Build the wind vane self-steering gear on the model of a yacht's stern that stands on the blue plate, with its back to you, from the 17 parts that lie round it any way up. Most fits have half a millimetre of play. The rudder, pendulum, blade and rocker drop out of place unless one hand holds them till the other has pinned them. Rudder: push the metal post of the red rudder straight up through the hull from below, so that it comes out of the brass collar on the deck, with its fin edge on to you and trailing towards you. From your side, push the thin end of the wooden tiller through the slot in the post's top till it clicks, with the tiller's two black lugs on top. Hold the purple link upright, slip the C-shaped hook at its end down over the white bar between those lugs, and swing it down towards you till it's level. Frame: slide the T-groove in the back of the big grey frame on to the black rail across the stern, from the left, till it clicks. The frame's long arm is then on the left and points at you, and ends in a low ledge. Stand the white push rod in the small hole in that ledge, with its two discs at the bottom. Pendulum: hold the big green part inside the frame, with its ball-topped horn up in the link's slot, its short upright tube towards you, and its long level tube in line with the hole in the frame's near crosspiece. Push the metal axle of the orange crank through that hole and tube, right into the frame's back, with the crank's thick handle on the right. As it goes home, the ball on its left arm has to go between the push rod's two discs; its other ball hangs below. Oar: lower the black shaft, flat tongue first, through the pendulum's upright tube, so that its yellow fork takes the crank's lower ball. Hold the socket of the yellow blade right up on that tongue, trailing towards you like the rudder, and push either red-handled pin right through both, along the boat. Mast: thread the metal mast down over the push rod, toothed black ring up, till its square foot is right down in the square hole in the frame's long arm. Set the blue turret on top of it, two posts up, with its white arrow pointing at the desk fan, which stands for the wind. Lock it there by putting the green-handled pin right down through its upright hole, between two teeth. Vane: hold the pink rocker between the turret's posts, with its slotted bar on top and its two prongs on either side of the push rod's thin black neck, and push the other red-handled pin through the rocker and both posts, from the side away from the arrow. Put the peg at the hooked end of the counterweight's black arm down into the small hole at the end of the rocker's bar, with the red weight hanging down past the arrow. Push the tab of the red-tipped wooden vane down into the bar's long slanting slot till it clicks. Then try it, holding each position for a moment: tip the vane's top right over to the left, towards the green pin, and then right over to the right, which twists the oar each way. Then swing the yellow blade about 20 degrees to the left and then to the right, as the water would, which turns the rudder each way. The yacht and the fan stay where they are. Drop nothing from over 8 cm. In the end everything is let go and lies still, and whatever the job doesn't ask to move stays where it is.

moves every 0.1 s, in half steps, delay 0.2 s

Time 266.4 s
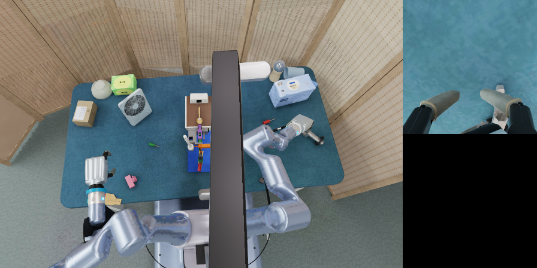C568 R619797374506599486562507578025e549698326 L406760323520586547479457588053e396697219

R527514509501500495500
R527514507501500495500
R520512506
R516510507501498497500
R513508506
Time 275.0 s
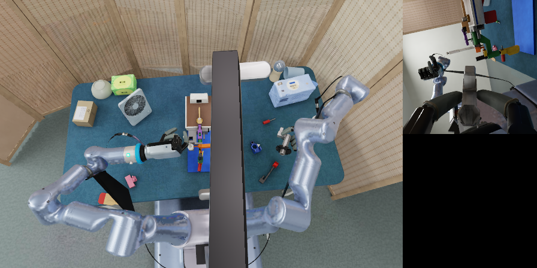C568 R579740344401517503516597480015e585672321 L482709338544513589589486458025e386692272

R505500504
R504500502
hold
hold
hold
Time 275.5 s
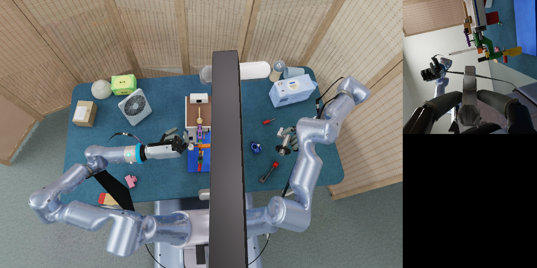C568 R580739344401516504515597480015e586671321 L482709337545512589589486457025e387692273

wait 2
R487494498495510510491 L510498501511510507500
R474488495488520523491 L519498500523518514500
R473486493487524529491 L523498503528522516500
R474488495487524529491 L523498503530522515500
R477488500488524531491 L524500502530522515500
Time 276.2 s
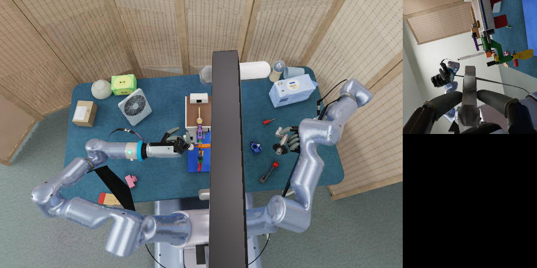C568 R577738344401507513503597474015e589673320 L484709337552506585586497448025e388691278

R478488502488524531491 L523500500528522516500
R482490504488522531491 L523500500527524514500
R481490507488524531491 L524500502529524513500
R486492508490522530491e534522482 L524502502529522513500
R487492510488524531491e535522481 L523502500530522515500
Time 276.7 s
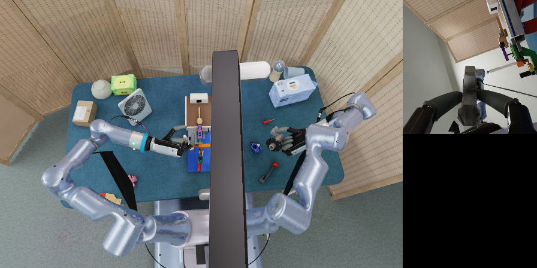C568 R572734345407487533475591467015e596679318 L490709338566494575574520436025e393689289

R494496513491524531491 L523502500530522515500
R495498515491524531491 L523504500529522513500e536496539
R494502513491522531491 L524504502529522513500e537498538
R493502511491522531491 L524504502531522512500
R489506505489522532491 L524504502531524512500
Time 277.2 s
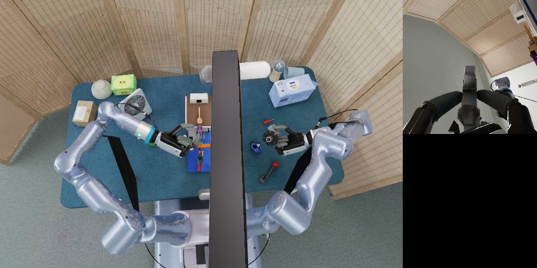C568 R569733349424466555443576468015e604686314 L496710338582484555555549432025e403686300

R487508501489524532491e521518480 L523506500529522513500
R478508495491524531491e519508481 L525508499529522513500
R472504489493522530491 L523510500529522513500
R469504488492522533491 L524510502529522513500
R468508486490524534491 L524510502529522513500
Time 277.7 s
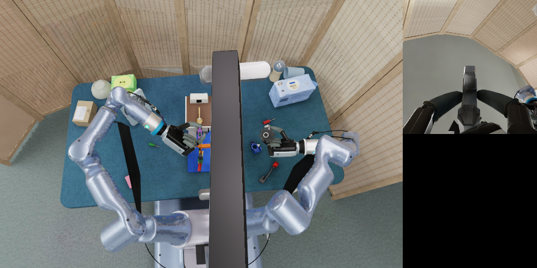C568 R565734350448453571420555477015e608692310 L502711338593481532535572440025e413682309

R465512484490524534491e515532482 L524512502531522512500
R462512483492522533491e517540478 L526512501531520512500
R461514482495522534491 L526514501529520513500
R458516481493522535491 L525514503531520512500
R454520479493522535491 L527518502531520512500
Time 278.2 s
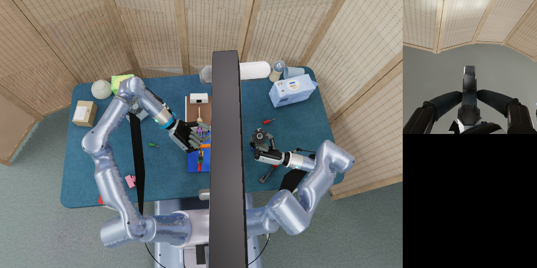C568 R557735346478446581404528492015e609700307 L508714338599486508516589457025e424677314

R452524478496522535491 L527518502531520512500
R445532475496520535491 L527520502530520510500
R441538473495518534491e465610454 L527522502530518510500
R458528481497512523491e475576459 L520516502519512507500
R465536481499510514491 L517514501518510506500
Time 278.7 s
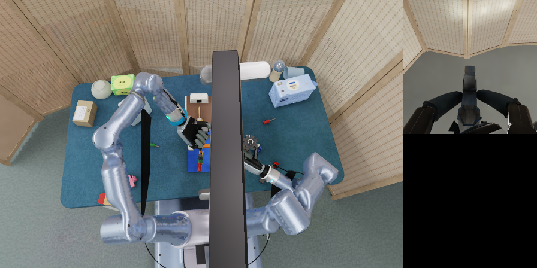C568 R545740341509447584401499510015e605720302 L515718338599496487501598482025e433672315

R464548480499510514491 L517520501520512506500
R458554477499508517491 L521520499520512506500
R476530487500506512491 L526532501524514509500
R491508494 L527542498526516508500
L521534496519512505500
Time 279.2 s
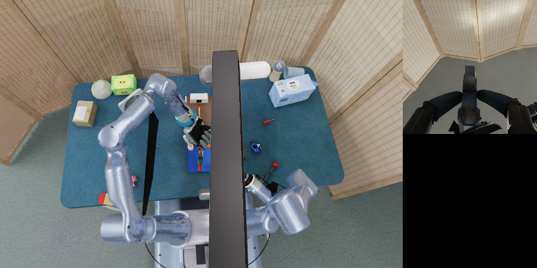C568 R536750337522449583402487517015e595738293 L519722337597504477495600497025e437670316

L515528498511506503500
Re508500490 L514526496508504502500
Re510500489 L513526494505502501500
L511520495
L508516498503502501500
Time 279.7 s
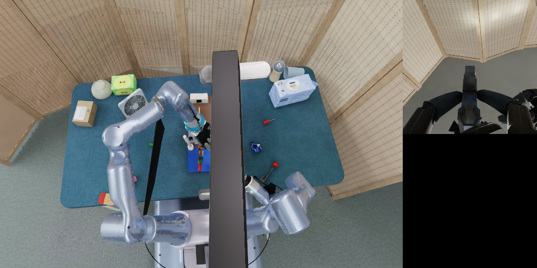C568 R535751336524450583403484519015e594740291 L524731336594513469491599513025e440670316

L506514499
L508514498503502501500
L507512496
L507512496503500501500
L504508500
